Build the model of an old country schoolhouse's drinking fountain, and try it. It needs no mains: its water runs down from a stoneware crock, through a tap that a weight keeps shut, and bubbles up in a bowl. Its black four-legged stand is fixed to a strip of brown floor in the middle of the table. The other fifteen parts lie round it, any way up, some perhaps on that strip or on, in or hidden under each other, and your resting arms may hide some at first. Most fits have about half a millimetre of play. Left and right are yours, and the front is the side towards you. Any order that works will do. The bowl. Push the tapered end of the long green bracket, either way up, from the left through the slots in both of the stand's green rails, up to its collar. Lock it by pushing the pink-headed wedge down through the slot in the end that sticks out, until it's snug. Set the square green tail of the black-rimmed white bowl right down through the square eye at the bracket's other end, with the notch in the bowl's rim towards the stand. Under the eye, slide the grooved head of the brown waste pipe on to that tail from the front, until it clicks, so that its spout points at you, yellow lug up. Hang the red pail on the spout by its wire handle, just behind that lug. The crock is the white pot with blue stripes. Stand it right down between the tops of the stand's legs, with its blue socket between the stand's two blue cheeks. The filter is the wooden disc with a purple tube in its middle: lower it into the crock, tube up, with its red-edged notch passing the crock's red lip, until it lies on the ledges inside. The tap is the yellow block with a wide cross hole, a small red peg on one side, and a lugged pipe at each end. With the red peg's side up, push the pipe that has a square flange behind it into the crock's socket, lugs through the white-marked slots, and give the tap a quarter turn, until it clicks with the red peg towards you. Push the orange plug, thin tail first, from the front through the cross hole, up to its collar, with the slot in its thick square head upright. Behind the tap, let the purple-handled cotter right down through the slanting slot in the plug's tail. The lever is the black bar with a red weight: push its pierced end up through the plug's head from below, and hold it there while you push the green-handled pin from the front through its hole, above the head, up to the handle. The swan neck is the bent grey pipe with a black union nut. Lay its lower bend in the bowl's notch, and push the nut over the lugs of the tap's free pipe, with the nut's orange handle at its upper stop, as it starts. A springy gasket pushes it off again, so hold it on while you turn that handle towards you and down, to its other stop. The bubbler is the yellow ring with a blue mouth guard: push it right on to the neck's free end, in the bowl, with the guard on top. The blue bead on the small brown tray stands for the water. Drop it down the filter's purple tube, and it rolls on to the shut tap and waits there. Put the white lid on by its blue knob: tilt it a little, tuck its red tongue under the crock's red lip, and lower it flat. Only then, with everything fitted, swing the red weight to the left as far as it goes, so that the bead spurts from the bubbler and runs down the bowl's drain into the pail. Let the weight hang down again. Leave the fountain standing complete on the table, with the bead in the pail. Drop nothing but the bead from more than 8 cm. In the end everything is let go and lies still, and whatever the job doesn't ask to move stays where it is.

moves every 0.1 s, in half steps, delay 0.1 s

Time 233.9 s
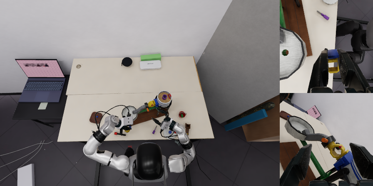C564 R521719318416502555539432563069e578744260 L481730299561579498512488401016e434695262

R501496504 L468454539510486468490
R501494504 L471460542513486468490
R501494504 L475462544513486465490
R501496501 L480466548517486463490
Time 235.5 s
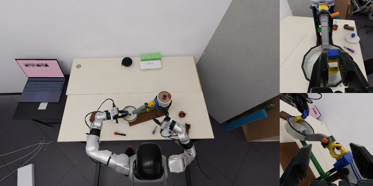C564 R521719318416502555539432562069e578743260 L478730322594525524525502403016e433707266

L503494514507496493490
L506492511506496497490
L510492510504496496490
L511492509
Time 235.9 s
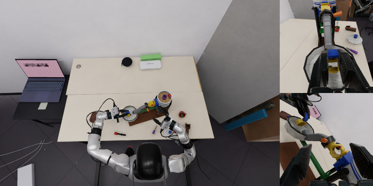C564 R521719318416502555539432562069e579743260 L479731324594523526526504403016e433709267

L514492509
L513494507
L508492506
L503490506
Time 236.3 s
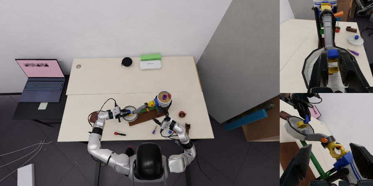C564 R521719318416502555539432562069e579743260 L481731325594522526526504404016e434710268

L500490506
L500488506
L499488504
L499488504
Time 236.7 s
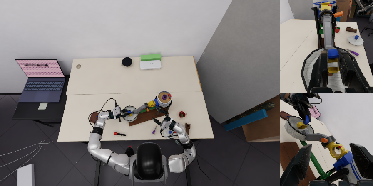C564 R521719318416502555539432562069e579743260 L481731325594522526526504403016e434710268

L499490504
L499490504
L499492501
L499494501
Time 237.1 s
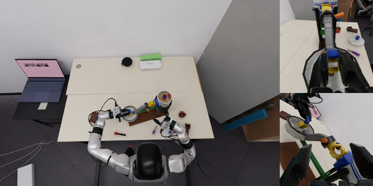C564 R521719318416502555539432562069e579743260 L481731325594522527527505404016e434710268

L500496500
hold
hold
hold
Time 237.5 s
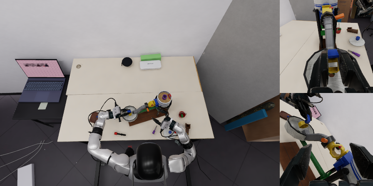C564 R521719318416502555539432562069e579743260 L481730325594521527527505404016e434709268

hold
L507504501501500501490
L513506504
L518510504503498503490
L520512503
L516510502
